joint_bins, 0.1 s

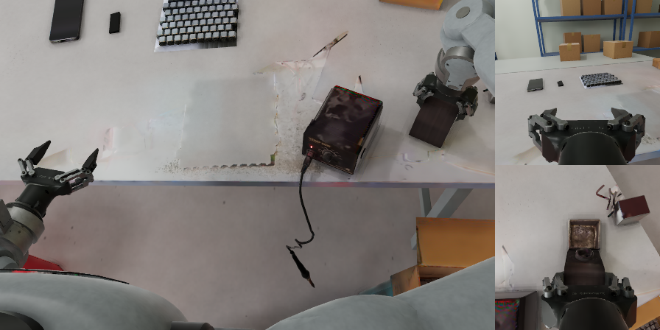R joints 15 26 -72 78 144 -40 52, 536 -490 60, 20 -11 -97, -45 -89 1, 68. L joints 109 -72 -35 -129 -15 15 -1, 421 231 129, 95 -13 -29, -15 -99 -4, 102. Camera 8 -219 856, 45 13 -88, 6 -99 -11

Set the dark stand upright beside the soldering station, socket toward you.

134 119 131 143 120 127 127 69 128 128 128 128 128 128 128 255
